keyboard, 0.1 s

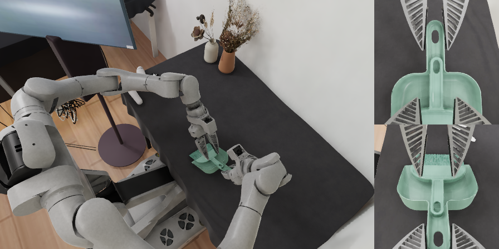R 166 1000 400, -24 91 35, 81 0 58, 30. L 105 1011 482, 32 83 -46, -82 0 -58, 43. Camera 1113, 0 85 53, 100 0 0

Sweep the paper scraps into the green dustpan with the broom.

R> x30 L> d3 f10 s7 i1 j1 x1
